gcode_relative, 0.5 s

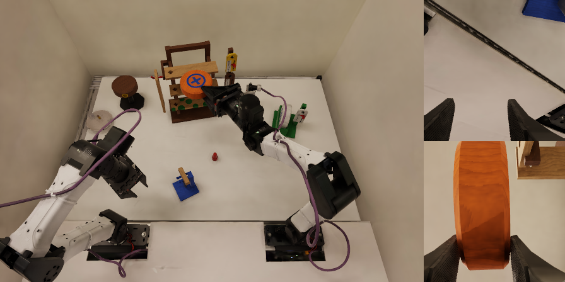R 403 4 315, 84 55 -3, -2 -3 -100, 34. L 105 211 209, 15 -11 -98, 68 -71 18, 40. Camera -166 -8 964, 50 -1 -86, 0 -100 1

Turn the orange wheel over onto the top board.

T1 G91 G1 X5.2 Y1.4 Z-0.7 A-0.1 B0.1 C-0.1 S0.0
T2 G91 G1 X0.0 Y0.0 Z0.0 A0.0 B0.0 C0.0 S39.7
